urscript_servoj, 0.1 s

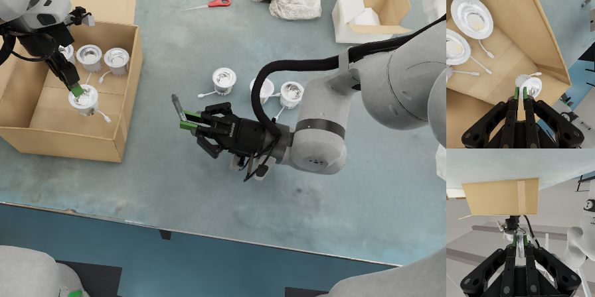R joints -10 25 25 -146 109 101 9, 380 61 157, 12 99 4, -99 12 0, 15. L joints 2 9 9 -130 -19 119 64, 445 333 124, -25 -32 -91, -56 -72 41, 9. Camera 0 0 850, 42 -3 -91, 10 -99 8
servoj([-0.1674, 0.4310, 0.4341, -2.5560, 1.9022, 1.7680, 0.1530]) # right
rq_move(211) # right
servoj([0.0360, 0.1534, 0.1556, -2.2756, -0.3375, 2.0803, 1.1148]) # left
rq_move(228) # left

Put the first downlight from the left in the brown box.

rq_move(255) # right
servoj([0.0447, 0.2068, 0.1534, -2.2739, -0.3626, 2.1238, 1.1477]) # left
rq_move(255) # left
